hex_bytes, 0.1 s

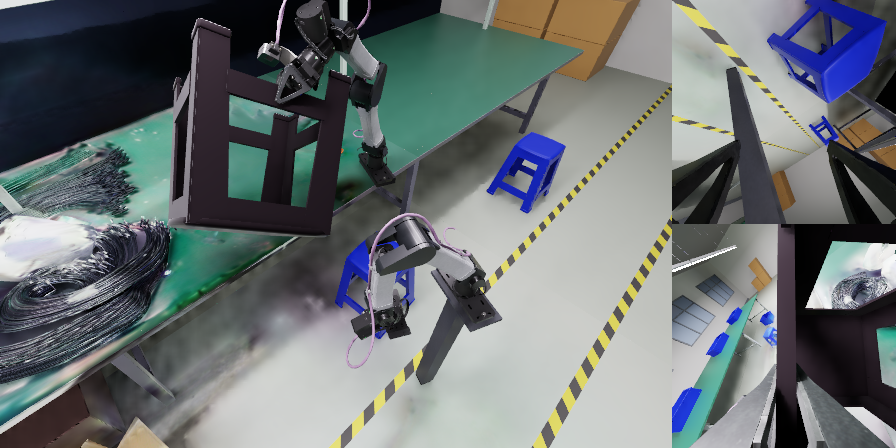R -131 359 720, -53 31 -79, -54 59 60, 12. L 185 1008 547, 30 82 48, -25 -42 87, 89. Camera 895, -1 73 69, 100 1 0

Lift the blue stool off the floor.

8308727777C68047B3FFF8528268818147DC7A6000
